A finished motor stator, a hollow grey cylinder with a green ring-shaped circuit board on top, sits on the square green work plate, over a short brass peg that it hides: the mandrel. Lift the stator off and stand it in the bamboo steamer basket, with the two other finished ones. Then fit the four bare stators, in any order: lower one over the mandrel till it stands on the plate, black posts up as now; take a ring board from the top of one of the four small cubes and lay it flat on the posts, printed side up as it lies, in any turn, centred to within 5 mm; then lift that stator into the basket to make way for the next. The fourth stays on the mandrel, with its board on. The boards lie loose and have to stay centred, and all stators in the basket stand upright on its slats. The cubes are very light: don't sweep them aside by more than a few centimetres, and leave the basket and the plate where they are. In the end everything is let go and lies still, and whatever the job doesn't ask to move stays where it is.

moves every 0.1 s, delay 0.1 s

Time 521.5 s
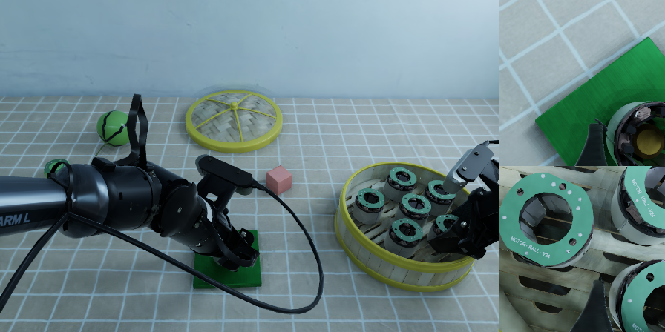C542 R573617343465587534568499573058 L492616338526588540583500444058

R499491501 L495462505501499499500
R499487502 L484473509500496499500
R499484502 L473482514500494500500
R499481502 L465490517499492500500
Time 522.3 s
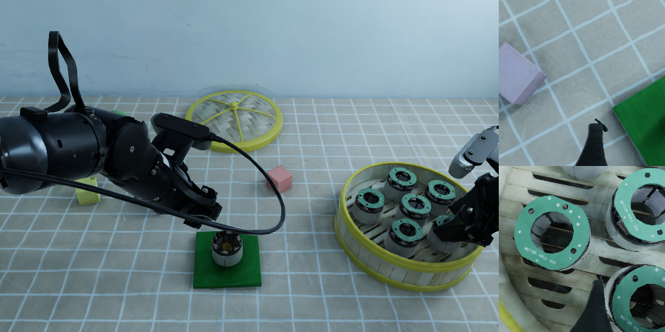C542 R573609344465587534568500573058 L476605347521588542589500455058

R500481499 L463498519501492499500
R501484499 L464499520501492499500
R502486499 L464500521501492500500
R503488499 L464501522500493500500
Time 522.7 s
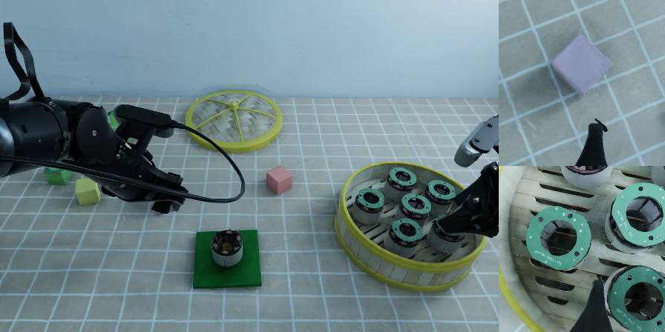C542 R573604343464587533568500573058 L462605353517588545593501464058

R503489498 L463502521500493500500
R503489498 L463503520500492499500
R504490499 L463503519499492499500
R505491499 L463503520499492499500
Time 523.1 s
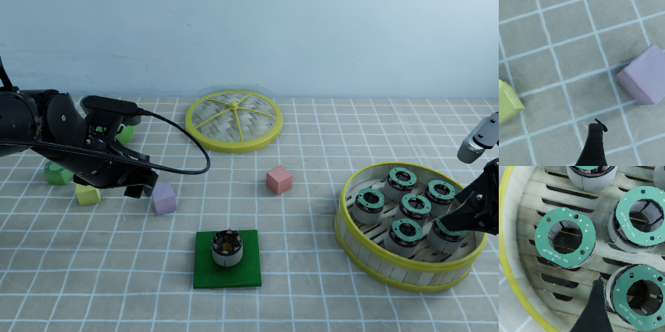C542 R573603343464587533567500574058 L451606359514587547596500471058

R506491499 L463503520499492500500
R505492499 L463504519499492500500
R505492499 L463504518499492500500
R505492499 L462504518499493500500
